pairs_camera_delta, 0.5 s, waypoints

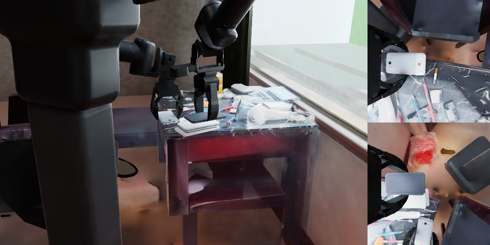R 73 -18 1256, 0 94 35, -44 -31 84, 71. L -64 -15 1440, 0 94 35, 96 -10 26, 72. Camera 484, 0 -94 -34

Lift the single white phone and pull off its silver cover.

R: position x=-17 y=-8 z=+58 rotation rx=+0.2 ry=-1.5 rz=-0.5 grip=-12 | L: position x=+0 y=+0 z=-1 rotation rx=-0.6 ry=+0.1 rz=-0.4 grip=-13
